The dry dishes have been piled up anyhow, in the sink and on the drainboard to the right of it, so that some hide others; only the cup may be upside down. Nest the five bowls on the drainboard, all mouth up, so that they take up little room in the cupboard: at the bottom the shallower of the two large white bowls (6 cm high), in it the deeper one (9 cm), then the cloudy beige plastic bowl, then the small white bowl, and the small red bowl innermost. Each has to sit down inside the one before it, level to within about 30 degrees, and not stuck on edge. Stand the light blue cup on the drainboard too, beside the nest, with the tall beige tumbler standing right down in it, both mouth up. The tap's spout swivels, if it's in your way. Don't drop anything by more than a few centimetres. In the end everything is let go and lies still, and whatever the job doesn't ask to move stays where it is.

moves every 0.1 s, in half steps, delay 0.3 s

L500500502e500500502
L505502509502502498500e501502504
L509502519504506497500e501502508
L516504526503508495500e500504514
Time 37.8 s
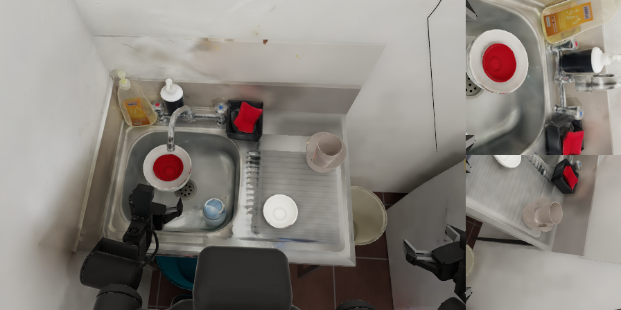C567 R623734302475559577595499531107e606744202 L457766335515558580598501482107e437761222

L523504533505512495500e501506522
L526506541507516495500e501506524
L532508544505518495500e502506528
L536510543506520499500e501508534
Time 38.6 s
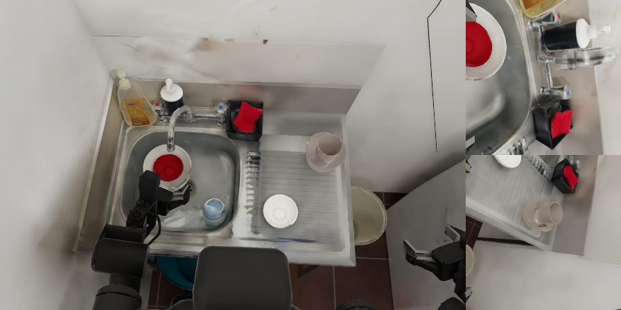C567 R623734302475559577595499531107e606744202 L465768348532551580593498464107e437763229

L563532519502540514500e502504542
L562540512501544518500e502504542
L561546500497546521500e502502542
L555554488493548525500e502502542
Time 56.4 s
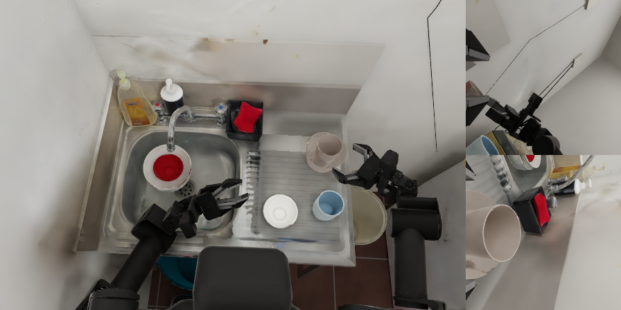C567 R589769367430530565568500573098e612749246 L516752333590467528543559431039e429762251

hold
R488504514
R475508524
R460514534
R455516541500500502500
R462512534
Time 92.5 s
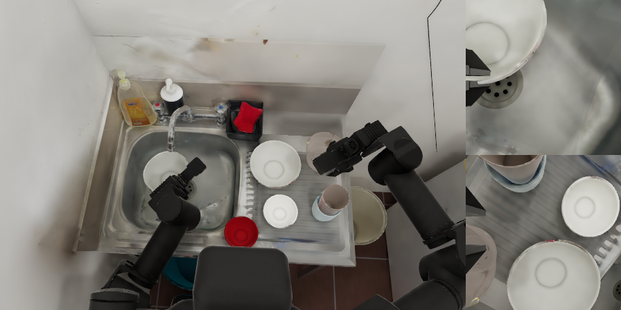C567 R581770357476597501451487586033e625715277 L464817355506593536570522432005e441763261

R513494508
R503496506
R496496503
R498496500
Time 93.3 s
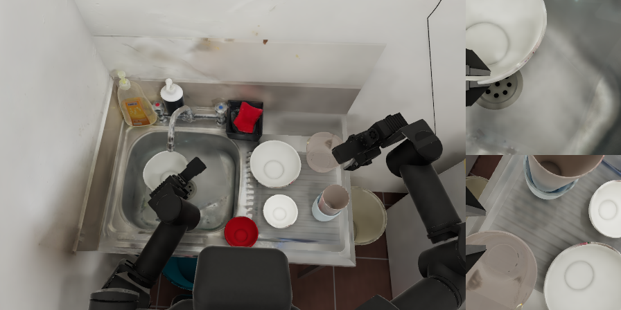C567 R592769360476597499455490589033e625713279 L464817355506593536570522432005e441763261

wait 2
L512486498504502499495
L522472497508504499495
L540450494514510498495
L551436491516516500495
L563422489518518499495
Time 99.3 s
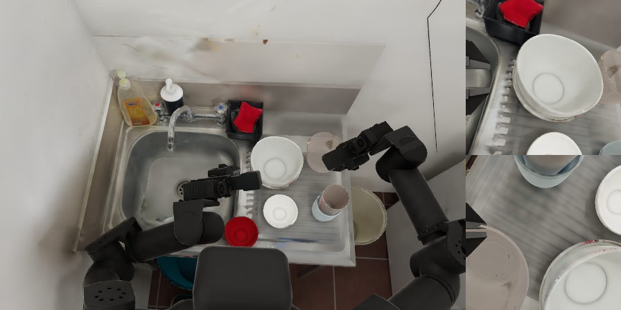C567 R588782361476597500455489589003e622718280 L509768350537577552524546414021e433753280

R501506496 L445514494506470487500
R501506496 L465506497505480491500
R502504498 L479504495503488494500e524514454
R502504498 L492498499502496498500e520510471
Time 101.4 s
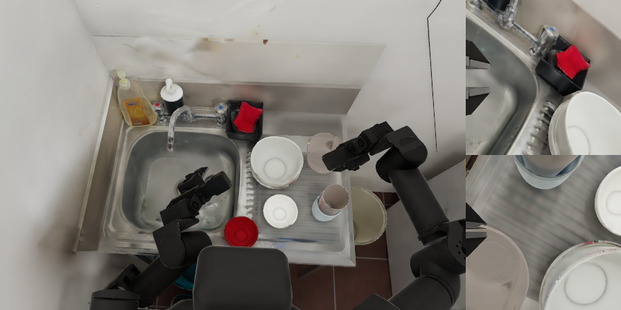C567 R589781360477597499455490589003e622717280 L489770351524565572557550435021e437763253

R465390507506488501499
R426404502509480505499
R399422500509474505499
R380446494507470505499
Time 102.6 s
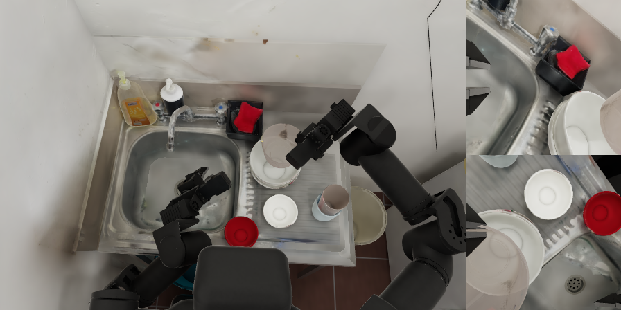C567 R553753356474596496429484569003e616711290 L489770351524565572557550435021e437763253

R497492505
R497492505
R498494502
R498494502
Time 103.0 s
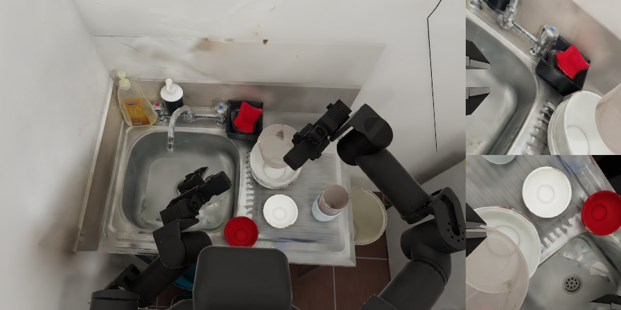C567 R552753356474596496428483567003e615711291 L489770351524565572557550435021e437763253

hold
hold
hold
hold
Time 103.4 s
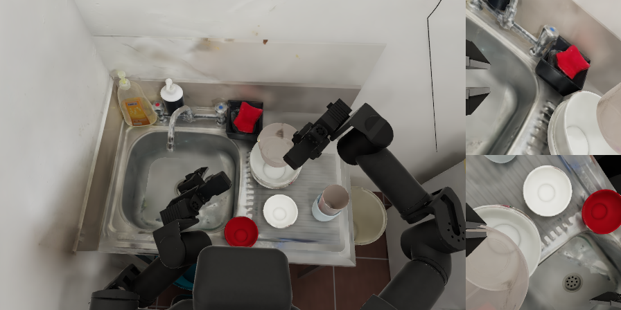C567 R552752357474596497428482567003e615711291 L489770351524565572557550435021e437763253

R499516496495500497499
R501532494493500495499
R501554494494500497499
R501570496
R501578496e497510496
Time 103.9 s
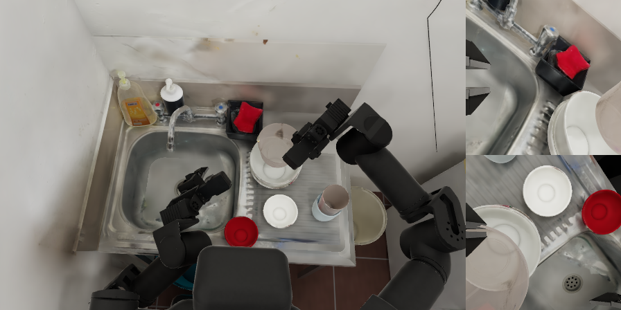C567 R551754357475597496428484567003e615711291 L489770351524565572557550435021e437763253

R501576494e498510498
R505562495
R504550497
R499540496
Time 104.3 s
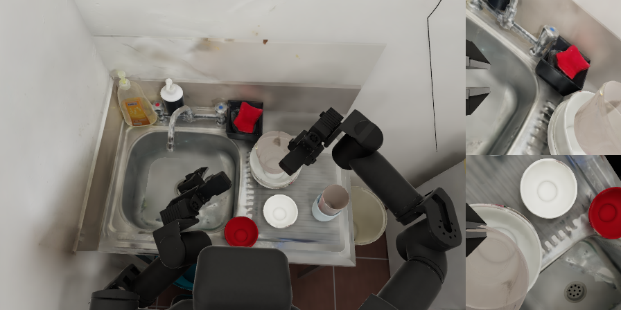C567 R551766356475597494428485567003e614714291 L489770351524565572557550435021e437763253

R501532496
R501520496500502498514
R502510498500502498513
R502506498498500500509
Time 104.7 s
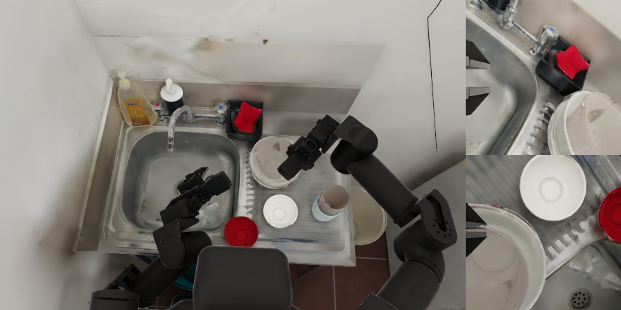C567 R551775356475597494428486567003e613716291 L489770351524565572557550435021e437763253

R502504498
R502504498
R500504498
R500504498
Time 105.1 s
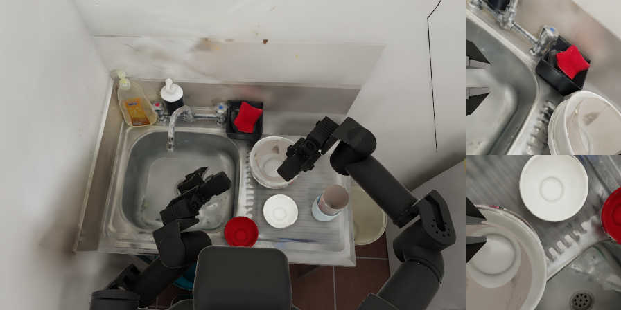C567 R552776356476597494428486568014e613716291 L489770351524565572557550435021e437763253

hold
hold
hold
hold
R504484499
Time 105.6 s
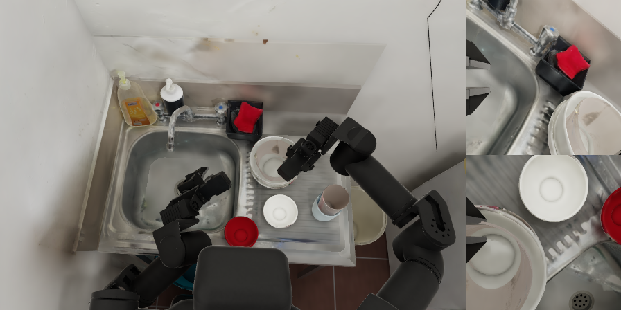C567 R552777356476597494428486568014e613716291 L489770351524565572557550435021e437763253

R508468501
R510444499504500499500
R509428493506502499500
R483462452512504498510
R460504417520504499510
R468536385520502499513
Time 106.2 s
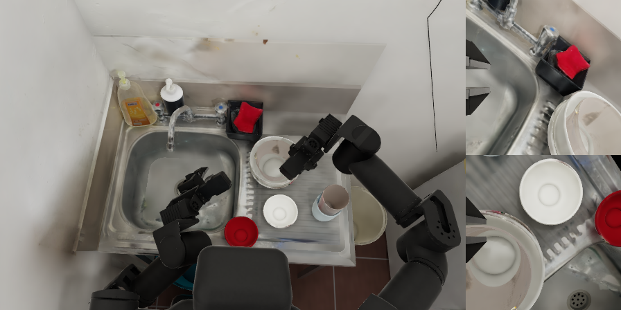C567 R553770355476597493428487568014e615715289 L489770351524565572557550435021e437763253

R491544380518504499508
R518546386516504498508
R535546392516504498500
R542538413512504498500e546484409
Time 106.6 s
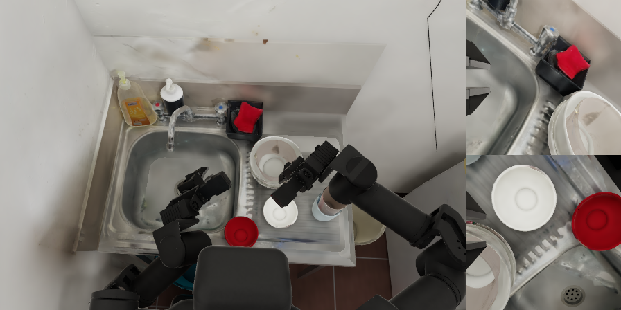C567 R548770339476597509431477569026e625714278 L489770351524565572557550435021e437763253

R540532428508502499500e534482423
R528520456
R520514469502502498500
R509504489
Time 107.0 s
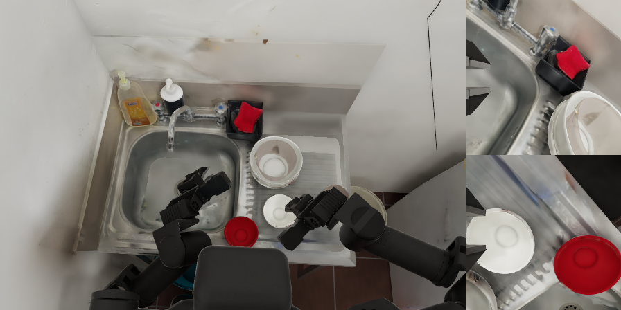C567 R554778321477595520433470567032e634712261 L489770351524565572557550435021e437763253

R501502496
hold
hold
hold
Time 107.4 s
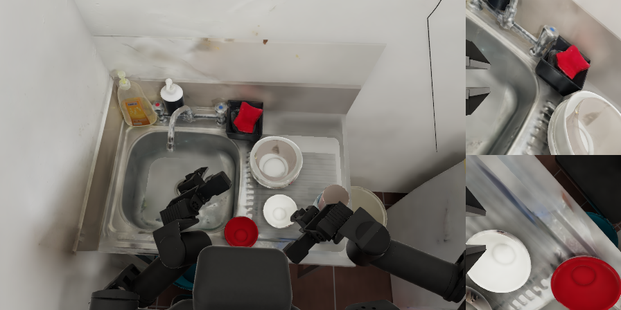C567 R557780316478595522433469568032e637710255 L489770351524565572557550435021e437763253

hold
R497516505
R493532507
R489550508
R486558512
R487548508
R490534503
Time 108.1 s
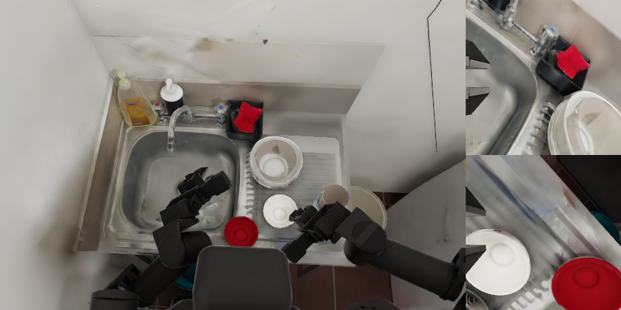C567 R556785317478595523433469567032e636713256 L489770351524565572557550435021e437763253

R496518503502500500468
R498506500500500500468
R500500498500500500480
R500502498500500500493
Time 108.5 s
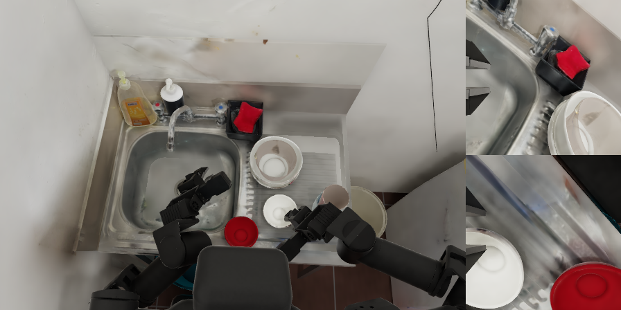C567 R554793319478595523433469567027e633718258 L489770351524565572557550435021e437763253

R502502498500500500493
R502502498498500500493
hold
hold
hold
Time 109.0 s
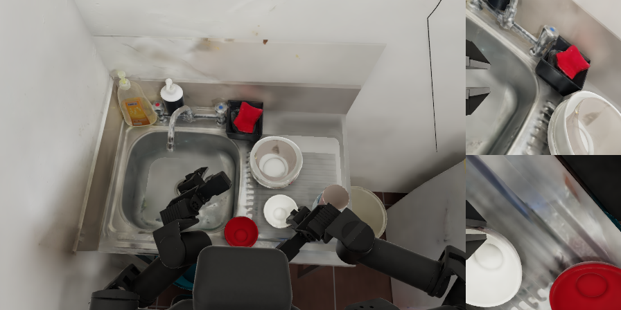C567 R554793319478595523433468567008e633718258 L489770351524565572557550435021e437763253

hold
R502484498
R502468498
R499434504
R497408508504500501495
R496386517508500503495
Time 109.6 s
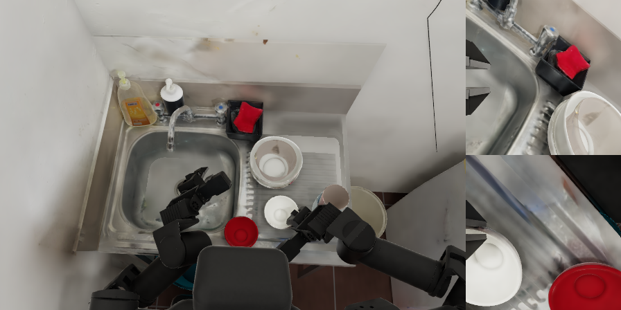C567 R554792318478595522433469568008e634717258 L489770351524565572557550435021e437763253

R499382518506502501495
R490404562508508501495
R482428605510512503495
R475456627509514505495e453548571
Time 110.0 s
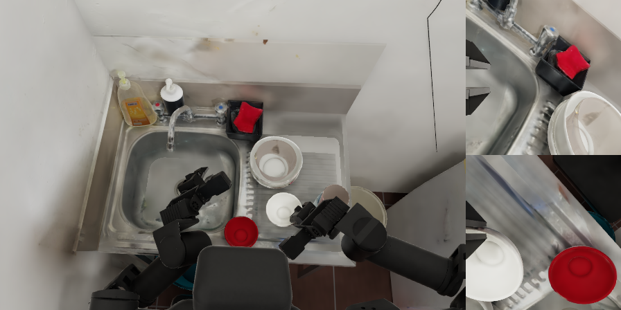C567 R554775317478596520433471569007e635712259 L489770351524565572557550435021e437763253

R476468635509516505495e443552572
R476478614507514507495
R482482599507512505495
R488480570506508503495
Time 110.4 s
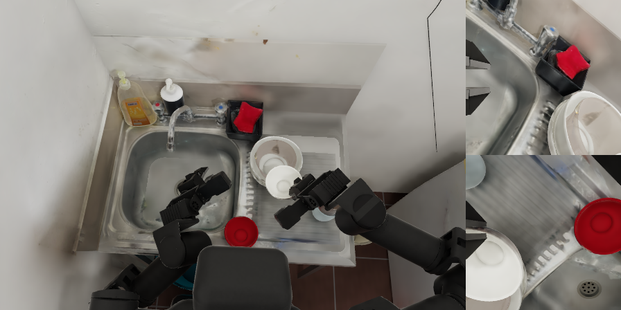C567 R552764336480595525440468573007e630715269 L489770351524565572557550435021e437763253

R491482548504506501495
R495488525
R496490513
R497490506
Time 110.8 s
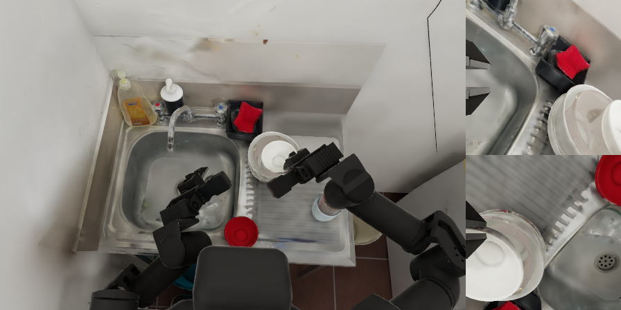C567 R549763352480594528446466577007e622720278 L489770351524565572557550435021e437763253

R497490506
R497490506
R497490506
R499492504
R499494504
R498496502
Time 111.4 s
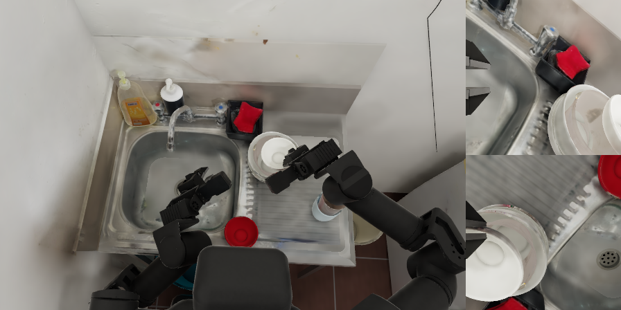C567 R549762354480594528447465577007e621720280 L489770351524565572557550435021e437763253

hold
hold
hold
R494500513
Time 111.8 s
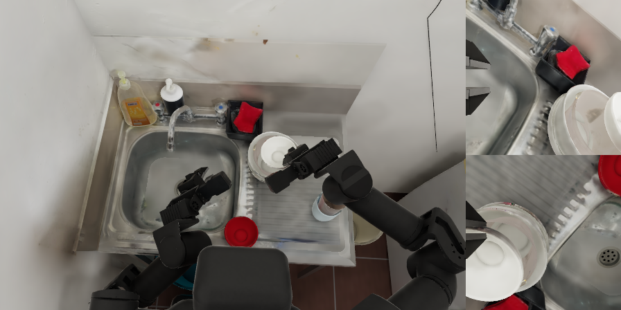C567 R549761355480594529447465577007e621720280 L489770351524565572557550435021e437763253

R489500526498500502495
R489522524
R493542519496500503495
R495550507
R500546498
R499536496
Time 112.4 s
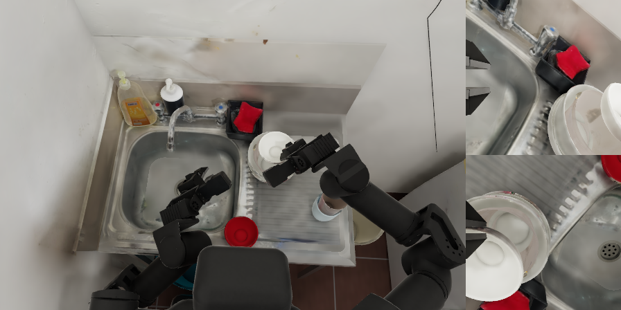C567 R547763359479593529447464577007e618721282 L489770351524565572557550435021e437763253

R501530496
R501518496498500498526
R501510496498500498526
R499506496498500500520
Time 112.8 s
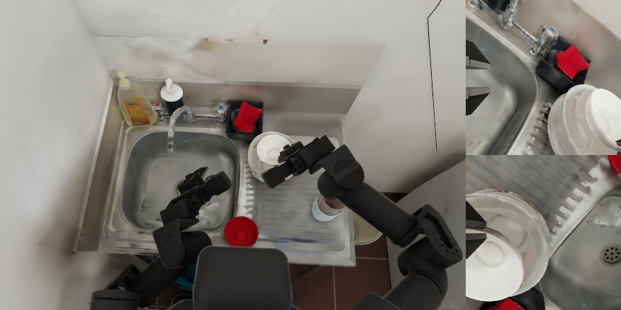C567 R546770360478593528448464577007e617723282 L489770351524565572557550435021e437763253

R501508496498500500506
R501508496
R501506496
R501506496
